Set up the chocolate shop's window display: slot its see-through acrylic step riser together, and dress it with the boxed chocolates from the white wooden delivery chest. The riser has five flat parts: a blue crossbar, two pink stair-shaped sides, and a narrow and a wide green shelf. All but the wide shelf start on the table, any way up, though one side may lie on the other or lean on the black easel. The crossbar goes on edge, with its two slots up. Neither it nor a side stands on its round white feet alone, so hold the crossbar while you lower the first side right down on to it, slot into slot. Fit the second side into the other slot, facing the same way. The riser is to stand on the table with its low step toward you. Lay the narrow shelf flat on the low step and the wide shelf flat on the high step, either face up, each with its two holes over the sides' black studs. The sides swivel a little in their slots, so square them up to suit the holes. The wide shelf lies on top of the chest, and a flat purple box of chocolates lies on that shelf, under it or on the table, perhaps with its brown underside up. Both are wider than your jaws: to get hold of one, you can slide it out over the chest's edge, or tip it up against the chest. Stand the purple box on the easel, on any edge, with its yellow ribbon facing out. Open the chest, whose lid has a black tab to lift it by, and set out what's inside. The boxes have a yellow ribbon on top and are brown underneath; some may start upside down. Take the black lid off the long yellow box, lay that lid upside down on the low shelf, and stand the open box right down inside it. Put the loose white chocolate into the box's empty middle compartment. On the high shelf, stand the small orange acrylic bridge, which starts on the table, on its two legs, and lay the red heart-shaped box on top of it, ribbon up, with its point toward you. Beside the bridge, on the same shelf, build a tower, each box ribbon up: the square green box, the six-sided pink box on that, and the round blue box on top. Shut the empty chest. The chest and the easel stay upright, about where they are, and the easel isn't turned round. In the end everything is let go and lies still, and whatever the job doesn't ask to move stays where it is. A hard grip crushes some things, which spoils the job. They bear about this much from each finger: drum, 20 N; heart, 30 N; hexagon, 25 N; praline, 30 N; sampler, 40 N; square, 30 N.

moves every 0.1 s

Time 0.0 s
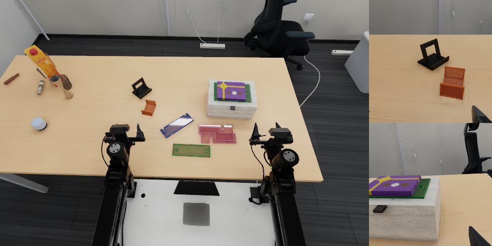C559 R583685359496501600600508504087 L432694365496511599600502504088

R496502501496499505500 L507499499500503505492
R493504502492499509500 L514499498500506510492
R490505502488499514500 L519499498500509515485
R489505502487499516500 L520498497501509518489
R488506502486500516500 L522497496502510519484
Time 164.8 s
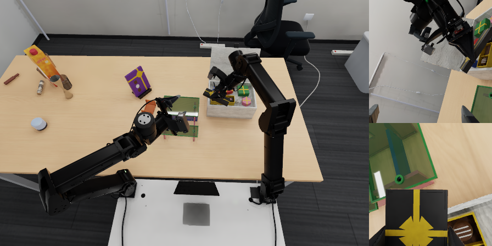C559 R528688401439579500540531586050 L494653364564505577529591469070

R482483490485513512490 L501497500
R481482490485512512490 L501497500
R481483488484511512490
R482482488483511512490
R482482489483510512490
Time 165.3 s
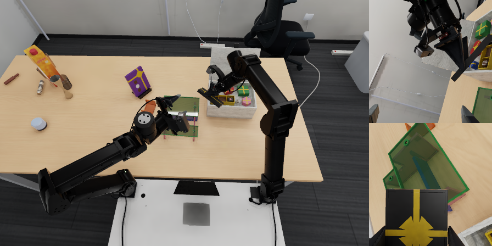C559 R520681396427568496549556567050 L495652364565505576529591470070

R483482489482509511490
R482482489482509511490
R482481488481508510490
R482480488481507510490
R483481488480506510490
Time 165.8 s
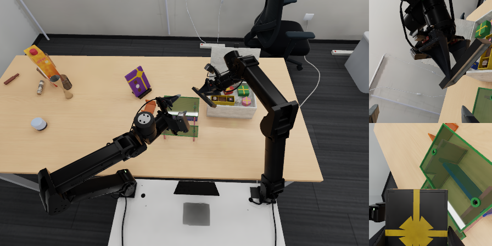C559 R513674391418556489548578541050 L495652364565505576529591470070

R483481489480506510490
R483481489480505509490
R483481488480504509490
R484481488479503508490
R484480488479502508490
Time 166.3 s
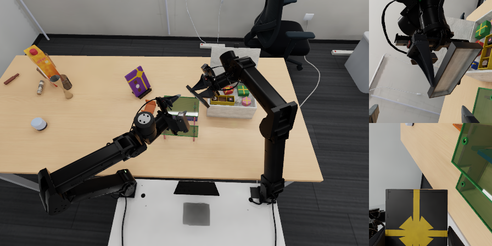C559 R505667386411542481540591510050 L495652364565505576529591470070

R484480488479502507490
R484482489480501507490
R490487493486500505490
R492488494488499504490
R493489494489499504490
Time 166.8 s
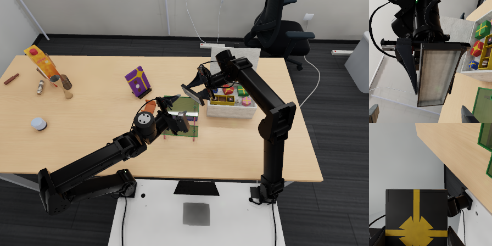C559 R500661383408531475535593487050 L495652364565505576529591470070

R491491493488499504490
R492493495490499503490
R496494497494499503490
R496493497495499503490
R495492497494499503490
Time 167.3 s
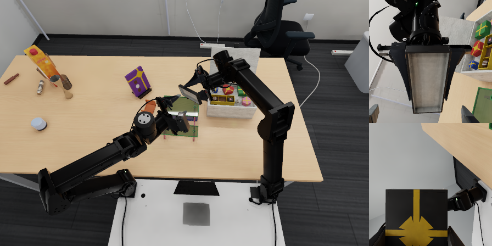C559 R497659381408525472533591475050 L495652364565505576529591470070

R494492495493498503490
R495492495493498503490
R497493497496498503490
R499495499498499503490
R499497500
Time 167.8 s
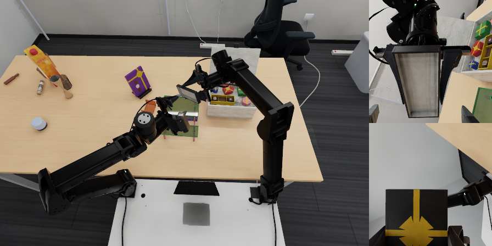C559 R496658380407522469532589468050 L495652364565505576529591470070

hold
R500497499
R500497499
R500498499
hold
